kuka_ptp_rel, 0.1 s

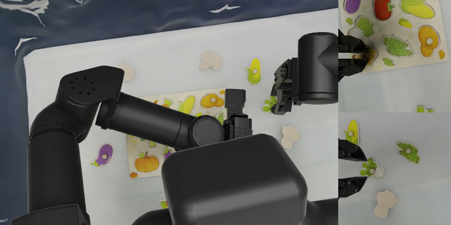R joints -98 -55 126 -125 117 -61 -7, 295 -251 53, 0 0 -100, -98 18 0, 34. L joints -68 5 -116 -108 148 -12 75, 190 -96 20, 0 0 -100, -18 -98 0, 13. Camera 78 65 1139, 21 -3 -98, -13 -99 0

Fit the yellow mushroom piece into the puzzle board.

R: GRIP(34.3)
L: PTP_REL {A1 -0.52, A2 0.42, A3 0.75, A4 -1.90, A5 0.28, A6 -0.75, A7 1.34}
L: GRIP(26.2)
